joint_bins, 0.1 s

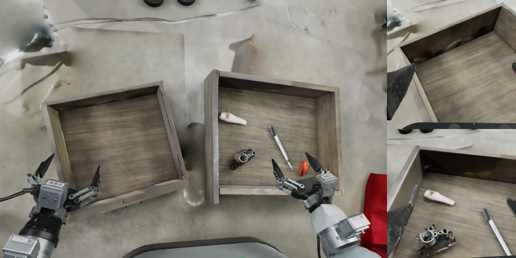R joints -115 71 28 123 11 -13 4, 295 -213 235, 81 11 -58, 15 -99 2, 101. L joints 118 -60 -47 -113 -24 6 15, 298 329 224, 78 -22 -59, -27 -96 0, 101. Camera 296 195 871, 11 -22 -97, -2 -98 21

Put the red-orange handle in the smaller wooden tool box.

126 128 131 130 131 124 128 255 127 129 127 125 126 138 125 255
